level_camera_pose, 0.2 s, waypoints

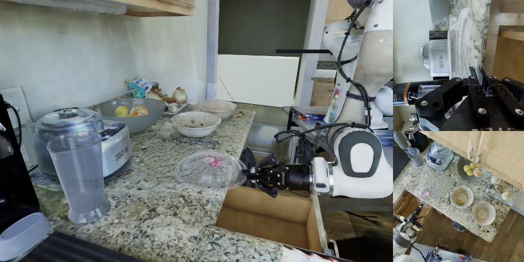R 147 380 604, -94 14 32, 13 99 -4, 10. Camera 384, 0 37 93, 100 0 0
R537595401406514532513599496010

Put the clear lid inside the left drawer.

R540586399406514532514599496000
